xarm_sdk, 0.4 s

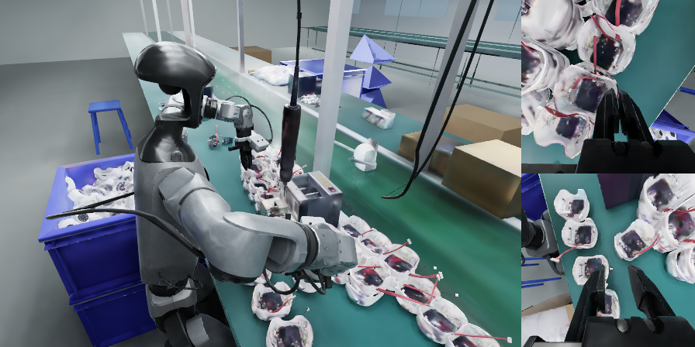R 199 -200 100, 4 56 -83, 94 -29 -15, 31. L 249 258 105, -1 -22 -98, -92 -37 9, 5. Camera -50 -572 583, 34 80 -50, 92 -39 0
right.set_servo_cartesian([199.1, -200.0, 100.1, -170.0, -32.6, 67.4])
right.set_gripper_position(334)
left.set_servo_cartesian([248.9, 257.8, 105.1, 174.8, -11.3, -66.9])
left.set_gripper_position(48)

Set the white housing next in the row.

right.set_servo_cartesian([202.1, -182.4, 109.7, -170.0, -31.7, 67.1])
right.set_gripper_position(345)
left.set_servo_cartesian([250.5, 257.1, 121.5, 174.8, -10.8, -66.6])
left.set_gripper_position(0)
